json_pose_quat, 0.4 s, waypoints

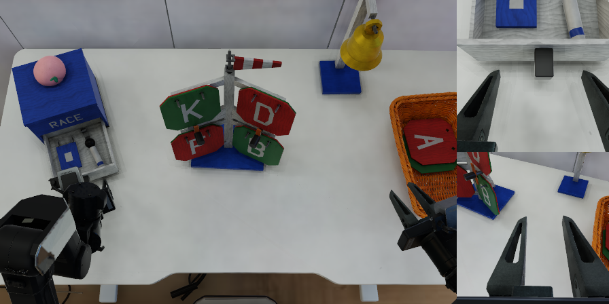R 259 -279 270, 89 36 -27, 38 -93 -1, 34. L 342 335 43, 72 25 -65, 32 -95 0, 78. Camera 39 25 1035, 36 0 -93, -1 -100 0
{"right": {"position": [0.259, -0.279, 0.270], "rotation": [0.118, -0.781, -0.151, -0.594], "gripper": 0.034}, "left": {"position": [0.342, 0.335, 0.043], "rotation": [0.069, -0.895, -0.148, -0.415], "gripper": 0.078}}

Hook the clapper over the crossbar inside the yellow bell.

{"right": {"position": [0.259, -0.279, 0.269]}, "left": {"position": [0.363, 0.340, 0.096], "rotation": [0.064, -0.906, -0.146, -0.393], "gripper": 0.080}}
